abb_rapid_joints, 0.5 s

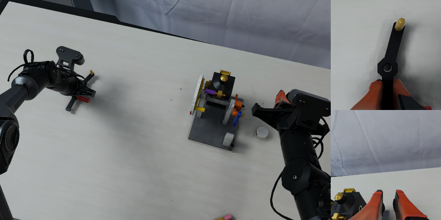R joints 12 87 -54 37 -5 -21, 448 -210 266, 92 13 -38, 4 -97 -22, 14. L joints 16 123 -79 -13 34 27, 468 350 26, 34 -5 -94, -13 -99 0, 12. Camera 68 -32 895, 41 10 -91, 25 -97 0
T_ROB_R: MoveAbsJ [12.4,86.8,-54.2,36.6,-5.1,-20.9], vmax, fine, tool0;
T_ROB_R: g_MoveTo 13.7;
T_ROB_L: MoveAbsJ [16.2,123.2,-78.9,-12.6,34.1,26.8], vmax, fine, tool0;
T_ROB_L: g_MoveTo 11.5;

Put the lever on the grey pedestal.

T_ROB_R: g_MoveTo 12.3;
T_ROB_L: MoveAbsJ [16.5,122.5,-78.7,-12.9,33.7,27.4], vmax, fine, tool0;
T_ROB_L: g_MoveTo 0.0;
